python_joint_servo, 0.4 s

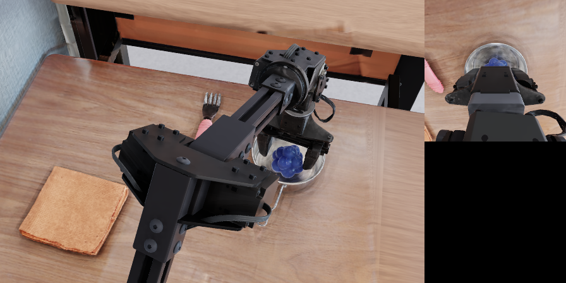R joints -14 40 -15 2 64 -6, 417 -104 34, -2 0 -100, -16 -99 0, 53. Camera -2 -98 628, 56 13 -82, 23 -97 0
arm.servo_j([-0.251, 0.696, -0.265, 0.036, 1.120, -0.111])
arm.gripper.move(0.053)

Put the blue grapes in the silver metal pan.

arm.servo_j([-0.254, 0.553, -0.284, 0.026, 1.263, -0.108])
arm.gripper.move(0.052)
